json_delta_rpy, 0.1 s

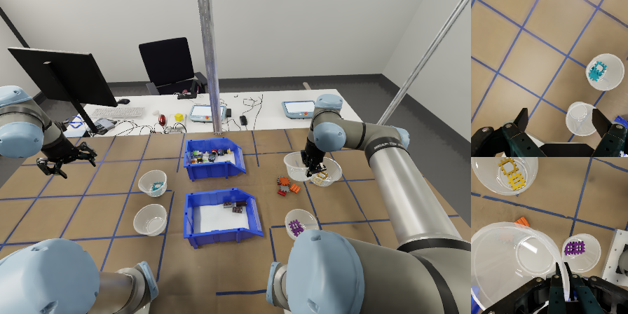R 410 -392 277, -13 -3 -99, -96 -25 13, 7. L 425 472 348, 4 2 -100, 52 -85 0, 90. Camera -48 -67 901, 67 -4 -74, -6 -100 0

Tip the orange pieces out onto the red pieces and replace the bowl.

{"right": {"position": {"x": 2.5, "y": 11.0, "z": -2.5}, "rotation": {"roll": 0.6, "pitch": -0.4, "yaw": 2.2}}}
